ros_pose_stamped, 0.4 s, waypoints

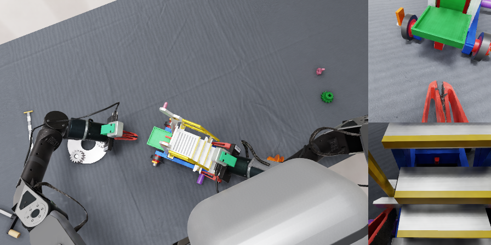R 266 -45 52, 62 57 -55, 68 -74 -1, 89. L 437 147 41, -43 -75 -51, -88 48 4, 0. Camera 217 68 923, 21 -10 -97, -44 -90 0
right_pose: {position: {x: 0.2655, y: -0.0447, z: 0.0518}, orientation: {x: -0.820, y: -0.317, z: -0.443, w: 0.175}}
right_gripper: {position: 0.0887}
left_pose: {position: {x: 0.4372, y: 0.1471, z: 0.0412}, orientation: {x: 0.453, y: -0.741, z: 0.239, w: 0.435}}
left_gripper: {position: 0.0000}

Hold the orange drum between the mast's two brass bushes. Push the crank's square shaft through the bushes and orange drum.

right_pose: {position: {x: 0.2422, y: -0.0777, z: 0.0741}, orientation: {x: -0.819, y: -0.356, z: -0.423, w: 0.153}}
right_gripper: {position: 0.0900}
left_pose: {position: {x: 0.4328, y: 0.1863, z: 0.0441}, orientation: {x: 0.538, y: -0.716, z: 0.147, w: 0.420}}
